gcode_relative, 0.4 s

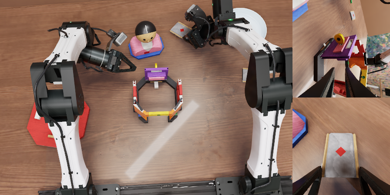R 563 -131 32, 47 46 -76, 71 -70 1, 57. L 400 93 98, -18 -89 -42, -42 -32 85, 17. Camera 30 52 850, 33 0 -94, -6 -100 -2

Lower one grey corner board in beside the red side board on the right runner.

T1 G91 G1 X-26.6 Y10.9 Z30.3 A-13.1 B1.8 C9.4 S17.5
T2 G91 G1 X0.0 Y0.0 Z0.0 A0.0 B0.0 C0.0 S17.0
